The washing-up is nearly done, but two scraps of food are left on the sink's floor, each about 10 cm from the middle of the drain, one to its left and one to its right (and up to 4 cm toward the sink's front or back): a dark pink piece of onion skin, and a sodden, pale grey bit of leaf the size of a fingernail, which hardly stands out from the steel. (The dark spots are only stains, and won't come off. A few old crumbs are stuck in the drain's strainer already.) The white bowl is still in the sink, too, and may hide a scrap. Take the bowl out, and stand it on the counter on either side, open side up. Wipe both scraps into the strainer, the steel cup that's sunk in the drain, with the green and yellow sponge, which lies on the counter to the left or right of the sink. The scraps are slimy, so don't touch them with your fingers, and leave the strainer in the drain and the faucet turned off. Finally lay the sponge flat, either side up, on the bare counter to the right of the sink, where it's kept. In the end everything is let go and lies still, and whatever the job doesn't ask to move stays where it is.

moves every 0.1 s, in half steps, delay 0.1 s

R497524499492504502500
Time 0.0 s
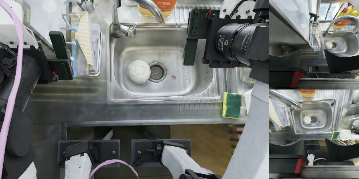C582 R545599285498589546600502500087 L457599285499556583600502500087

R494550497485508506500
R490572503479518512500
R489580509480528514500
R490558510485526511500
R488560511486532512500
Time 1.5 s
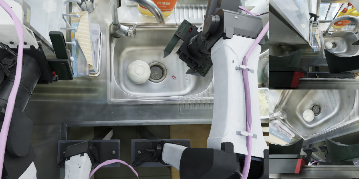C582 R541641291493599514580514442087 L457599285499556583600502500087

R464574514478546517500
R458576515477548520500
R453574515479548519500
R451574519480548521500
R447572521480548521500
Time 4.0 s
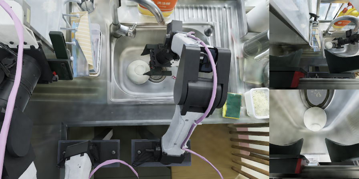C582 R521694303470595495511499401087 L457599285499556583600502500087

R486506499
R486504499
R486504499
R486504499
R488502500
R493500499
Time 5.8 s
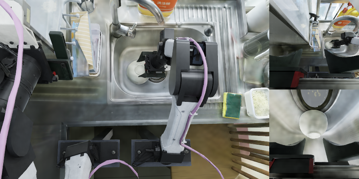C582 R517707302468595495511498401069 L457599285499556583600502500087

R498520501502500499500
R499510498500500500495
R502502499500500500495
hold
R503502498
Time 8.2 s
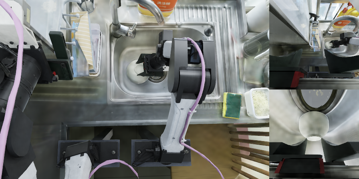C582 R516708302466594495511499401056 L457599285499556583600502500087

R506504499500500496490
R506504499
R504504500
R506504499
R506504499
R504502500
R504500500
R505494502
R506488503
R505476502
R505464502
R506466503
R501466506
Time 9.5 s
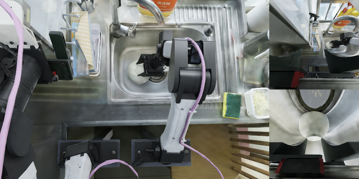C582 R517708301468595494511498401056 L457599285499556583600502500087

R496468514505502502490
R496466514506502503490
R494466515506500503490
R495466516506500503490
R493468520507500505490
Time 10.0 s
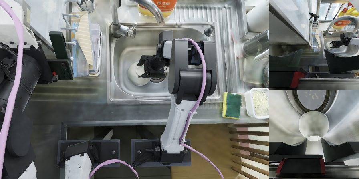C582 R518708299471595493511496401055 L457599285499556583600502500087

R490474519508500507490
R490482515506500506490
R492488509501500506490
R492492507501500506490
R493494508
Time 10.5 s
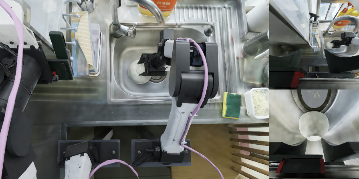C582 R517705301470595494511498401055 L457599285499556583600502500087

R494496510
R499496510
R500498509
R500498509
R500500504
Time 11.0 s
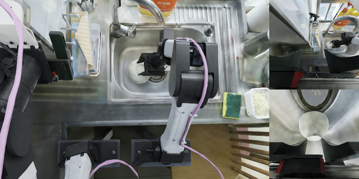C582 R517704302468595495511499401055 L457599285499556583600502500087

hold
hold
hold
R502482503503500501490 L490520499494496497489
R505462509507498501490 L480540497486492492489
R508444502512492505490 L476568490475490484478
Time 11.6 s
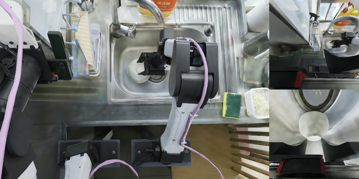C582 R517703302468595496511499401055 L456600285498557582600501501080

R513438490513488506490 L480584486469492478484
R509458479507486508490 L491564489477496481491
R513464465509480511490 L499562487479498475491
R511464459512472514490 L503566480476496470491
R509470463510476513490 L505554484481498474494
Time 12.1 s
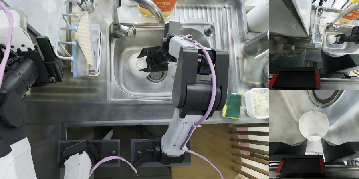C582 R517692304464593503519510402055 L451614282500571570599492509056

R507462468517470513490 L506554483480496472500
R506456462520466514490 L508556477480494468500
R507448455523462517490 L510568469476490461500
R508442457527460519490 L514570467474490457500
R505444456530458520490 L516558468477488456500
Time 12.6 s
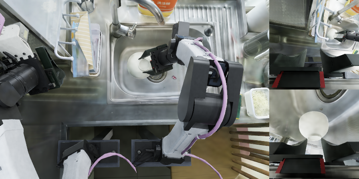C582 R519682300456590508535525410055 L450628276510582556595476518053

R503446452531458519490 L519550469479488455500
R500448452531458519490 L522544469481486454500
R497448451531458519490 L524540470483486454500
R496450452534458520490 L527534471485484453500
R495454450534458520490 L528528473485482453500
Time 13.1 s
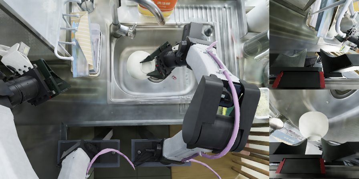C582 R520669294445583513553546429055 L452639268528586543583456534053

R491456448535460521490 L527522475487482452500
R488458447535460521490 L528518477489480451500
R486460446533460522490 L529512481491478452500
R482462448533460522490 L530508483491478452500
R481468451536460523490 L529502486491476452500
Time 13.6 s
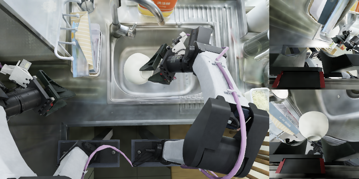C582 R518659286434574515562564455055 L456645261546581537563441551053

R479472450536460523490 L525500488492474454500
R476476449537460525490 L525494491494472453500
R474478450535462526490 L524492493494472453500
R471482452535462526490 L522488499497472454500
R468484456535462526490 L519486501497470454500
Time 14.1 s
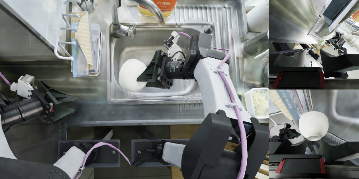C582 R514652276423563511562578489055 L460646257563567539532432566053

R465488455535460526490 L515482503497468454500
R463490454535460526490 L512480505498468455500
R459494456538460527490 L511478507498468455500
R457496457538460527490 L509476508498466455500
R457496460536460528490 L506474510500468459500
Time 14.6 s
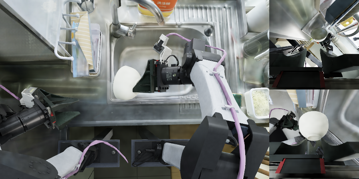C582 R510650270416553503553583518055 L462645255571553547503431572053

R458498462534460527490 L503474514501470465500
R459502464534462527490 L500476516504478475500
R461508467534462527490 L500478516504484482500
R461512467531462526490 L498484513504488486500
R461514467528462525490 L499488510503490489500
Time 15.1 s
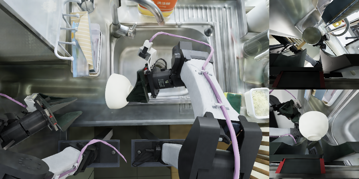C582 R503649264411545491535579551055 L463642256572542555484433572053

R461514472528464525490 L498490508502492492500
R463512475529464527490 L499490507501492493500
R462512478529466527490 L499490507501492493500
R463510484531466526490 L498492505502494495500
R463508487531466526490 L498496505
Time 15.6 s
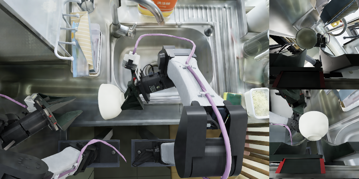C582 R496651258411538474507568573055 L463641257572539558479433571053

R463506491529468527490
R471506498522478522490
R475506500518482520490
R477504497515484519490
R476504495513484518490
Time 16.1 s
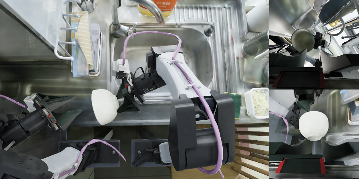C582 R492651256414535463486553584055 L463640257571538559478433571053

R479504496509486516490
R477504497513484518490
R476504495516482521490
R479504496514484520490
R485504497509492516490
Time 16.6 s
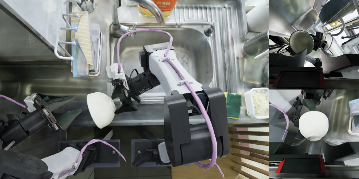C582 R489651255416533456470541586055 L463640257571538559478433571053

R489506501501498511490
R491506500495500507490
R492506498492502507490
R492506498491502505490
R494504497492502502490
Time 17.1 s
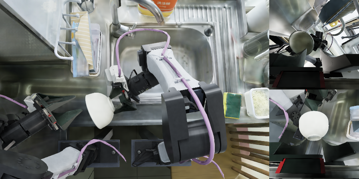C582 R488651255416530456467536587055 L463640257571538559478433571053

R496502498494502501490
hold
hold
hold
hold
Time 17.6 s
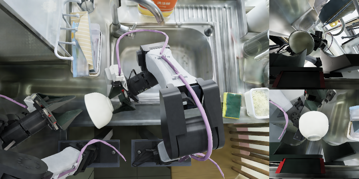C582 R487651255415529456467538587055 L463640257571538559478433571053

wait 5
R494500490500498500490 L514504501499504498490
R488498479500496500490 L529506502499508498490
R480498477 L534510511499506498487
R477496481 L529508518500502500492
R482490489 L517500518502498499495
R487488498 L515492519501494497495
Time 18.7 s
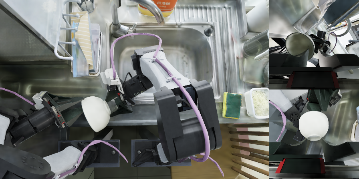C582 R484653252417529453465539585055 L468644258574540555482434573036

R490490503500506500490 L513494518502494499495
R492492507503506501490 L513494518
R493490504 L509492516503496498500
R496488500 L503490517503494498500
R497488499 L496492518504492500500
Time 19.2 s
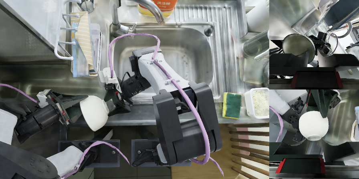C582 R483653253416529454467540586055 L470646260573540555481435573031

R497488499 L492490518504490500500
R497488499505502504490 L496488514503492498469
R497488499505502504490 L499488510503494498469
R497490502 L499488507506496499487
R497490499501502502493 L499490507508498502495
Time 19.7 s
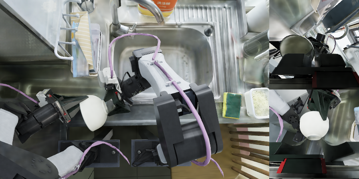C582 R483653253416530455468539586053 L469646262572540557477436573006

R497492499501502502493 L499490507508498502495
R497492499501500502493 L499490507505498502495
R497494499 L500492504
R497496499 L500494504
R497496499 L500494504
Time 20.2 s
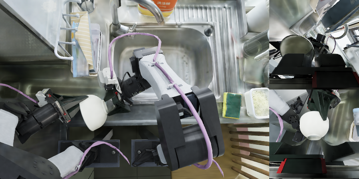C582 R483652253416530456468538587053 L469645262571540558478435572006

R497496499 L500494504
R497496499 L500494504
R497496499 L500494504
R497496499 L500494504
R497496499 L500496504
R497496499 L500496504
L500494504
L500494504
L500496504
L500496504
R497498499499500503523 L500494504
R497498499499500503523 L500494504
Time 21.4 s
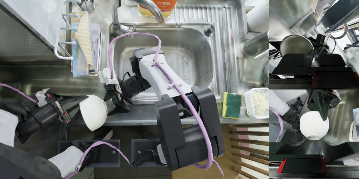C582 R483652253416530455468539586060 L469645262571540558478434572006

R497498502501500502515 L500496504
R502510503 L502494499
R504510502 L502494499
R504510502 L500494500
R522512522502504496500 L508496498504504502495
R540516542502512495500 L513496495505510509495
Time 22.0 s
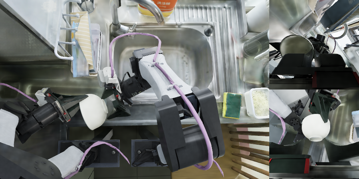C582 R482651253414527456468539586076 L469645263571540559479433571006

R566510539502518492500 L522500490508520518495
R586508530503522489500 L523508484509526525495
R576508512505514488500 L516512484506522522495
R579516506506518483500 L515520478505524529495
R589522503502524476500 L517524474506530535495
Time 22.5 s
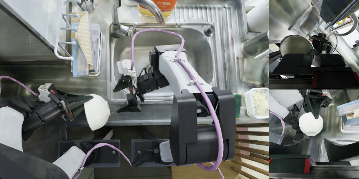C582 R493649259408528471483538591076 L474644262573543552495427568006

R600526506498534471506 L517528470509534541495
R602528506491536468506 L513532470509536543495
R601528500485538469505 L508536470509536543495
R603528499482540469500 L506536469510536545495
R604528496482542469500 L502536471511536544495
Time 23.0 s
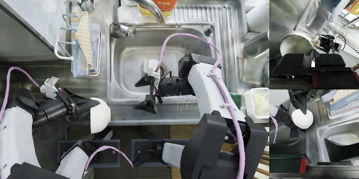C582 R509650264408538496511535593082 L478646258573555542523423560006

R604526494482542469500 L498534471511536544495
R573524486482528476500 L493530479507524533495
R573524484481528479505 L489530481508524535495
R583524485483534478505 L489530481510528538495
R570522486484528479500 L487526485509522532495
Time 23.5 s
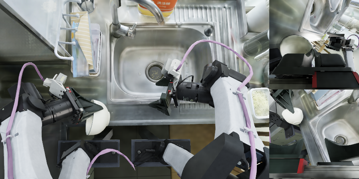C582 R525651266415549518538533586086 L480649254568565534548426547006

R572518482484530479500 L485526486510524534495
R582518483482536480500 L482528485512526537495
R571518483483530482500 L483524487509522532495
R572516482483530482500 L480524489511522535495
R584516482484536479500 L478524490513526539495
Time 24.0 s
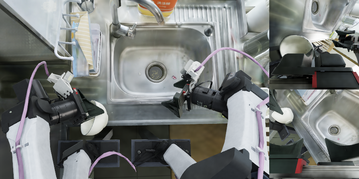C582 R538651267426557535559531575087 L481651251562573529566432531006

R573514484485530481500 L477522492510522534495
R576512480485532481500 L474520494512522537495
R588510480484538479500 L472522495514526540495
R577508482486532483500 L473518497513520534495
R579506481484534484500 L469518499514522536495
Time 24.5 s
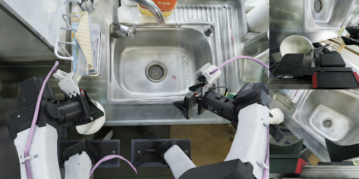C582 R551652265441564548576526559087 L481652250554580528580442513006

R593506482486538480500 L468518500515524539495
R581504484487532482500 L470516501515520535495
R582502479486534483500 L467514503516520537495
R593502477487540482500 L464514505518522540495
R582502479486534483500 L465512506515518535495
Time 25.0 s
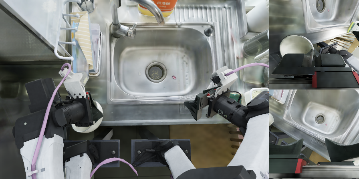C582 R564652264457569558588520543087 L480653249546584529588453496006

R583500476487536485500 L463510507517520539495
R594500475486542483500 L462508510518522540495
R585500475487538485500 L465506511516518537495
R584498471486538487500 L461504513520518539495
R594498467487542485500 L461502515521520541495
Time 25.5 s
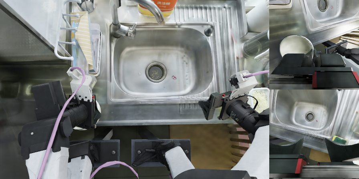C582 R575652263473572563596513526087 L479653249539586532592466480006

R589498470488538486500 L461500515520516539495
R587498467486542487500 L460498518520516539495
R594498463488544486500 L458496519523516540495
R587498462487542489500 L459494521522514538495
R574514460485540494500 L457502517520512539495
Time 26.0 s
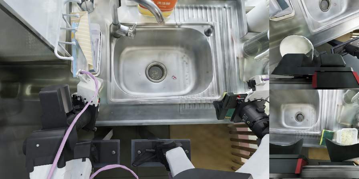C582 R591650261495574567600503504087 L477651250531586540592484463006

R563530462486536499500 L456510516517510539495
R553540460486534503500 L457514513515510535495
R536542461483528507500 L458510515513506532495
R527544466485522506500 L460510518511502528495
R524546470486520503500 L462514522510500526495
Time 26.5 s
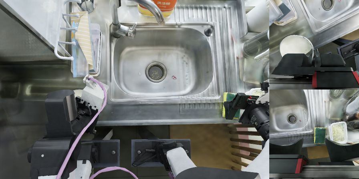C582 R599651260506574567600499493087 L476653250526586544590495456006

R524548470488518502500 L461514520509498525495
R522546469487518505500 L462512519508498523495
R522544469489516504500 L463510521508496523495
R523544471489516504500 L463510521510496522495
R520544470489516504500 L462510519510496522495
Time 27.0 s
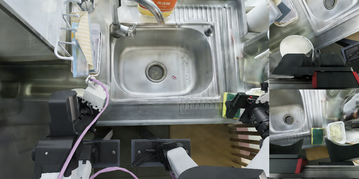C582 R602654260510573567599495491087 L475657251524586545589499455006

R515540471487516505500 L464506518507496521495
R512536468488516507500 L464502518507496521495
R512534468488516507500 L466498517506496519495
R510534469488514507500 L468498516506496519495
R510532469488514507500 L468498516506496519495
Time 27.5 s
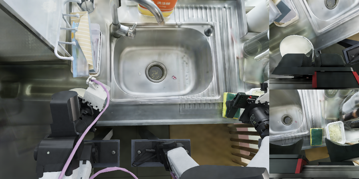C582 R603655260511573568599494490087 L474658251523586546589501454006

R510532469488514507500 L468498516506496519495
R509526474489512504500 L470498512504496516495
R505516484492508502500 L476500507502496512495
R504506491496504500500 L484500504500496509495
R502502496 L490498503
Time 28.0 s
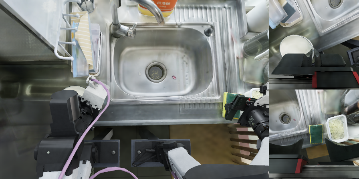C582 R604659257513577563599496484087 L471658253517586548589508455006

L495498503
hold
L501496502
L504496502
L503496501
L501496502
L501496502
L503496501
L501496502
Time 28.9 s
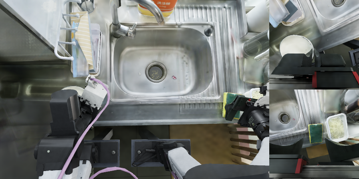C582 R604659256513577562599496484087 L470658253514587548589510456006

L501496502
R497518499498500505500 L502518495497502499495
R495536498498500508500 L503538485495502498495
R496548498496498509500 L503548485495502498495
R499550498498498508500 L503554485493502499495
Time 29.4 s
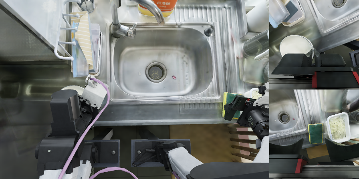C582 R604664256511578562599499484087 L470661252514587548589510456006

R502542499 L503544494
R502534499 L502538495497502499495
R499530498 L501530493497500499495
R498526497 L502522495
R494520497 L502516496
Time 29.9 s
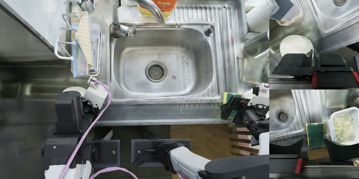C582 R605671256510579561599501484087 L470665254514585550589511456006

R495516498 L501516493
R497516499 L501516490
R496518498 L501516490
R495516498 L503516489
R500508500501498497500 L501516490
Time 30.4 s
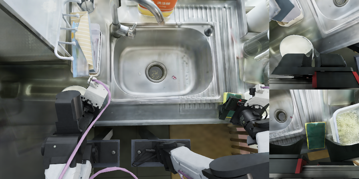C582 R605675256510579561599501483087 L470665254514585550589511456006

R505500502502498495500 L501514490
R505500502 L502510495
L502504496
R499500498499498498462 L502502499502502499530
R499500498499498498462 L501502497502502499530
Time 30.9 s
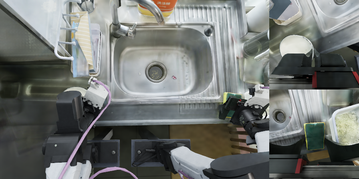C582 R606675257511578562599499483071 L470666253514586549589510456013

R499500498499498498478 L502502496499502498522
R499500498499498498488 L502504496
R499500498500498500488 L502504496
R500500500500498500488 L502504496
L501504497
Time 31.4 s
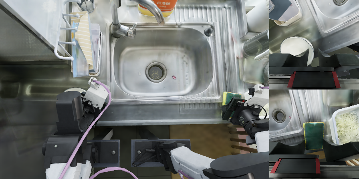C582 R606675257511578562599498485061 L470666254515586549589510456035

L501502497
hold
hold
hold
R498478504502500495490 L499472510507498501500
R494456506504500491490 L496444521514498501500
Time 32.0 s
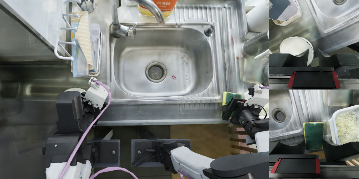C582 R606675257511578562599498485061 L470667253515586548589509455035

R461432508502498492490 L489408525521494500500
R435416511501498493490 L481376531527492499500
R425440531496498493490 L482392522525492495512
R432470550490500494490 L487420510521494493512
R432498555484504500490 L491442500517496490507
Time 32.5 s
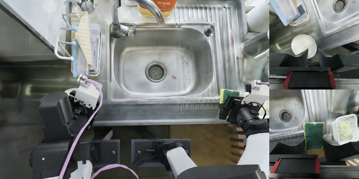C582 R596664259511578562599494489061 L467654254513583554592510462043

R454502537486508499490 L496450505517500493500
R459498537488510495490 L501446513523506492509
R455498542488508491490 L504440516526508490509
R444498552490506490490 L507436517530510488505
R459498537492508491490 L510440517527512491500
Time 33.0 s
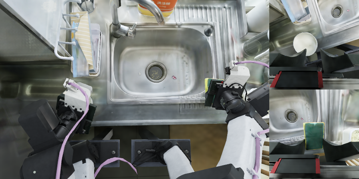C582 R582665271509584554600493496061 L466649252518578560594503467055

R462504535490510490490 L517444518527516491505
R456508541489508488490 L521444516526520490505
R445514549487506489490 L522442515528520489500
R461514536488508491490 L519446517526518492500
R474526535487518485490 L523454517522522494500
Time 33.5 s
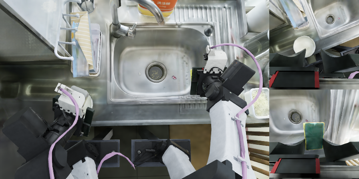C582 R571668279510587548599489500061 L468644253527570566593499462059

R483532547485526478490 L527460512520522495500
R481534548484528477490 L526464509518520495500
R493542541485532474490 L517466509515514498500
R505544541488534467490 L508468509512510500500
R506550535489534469490 L503472510510506501500
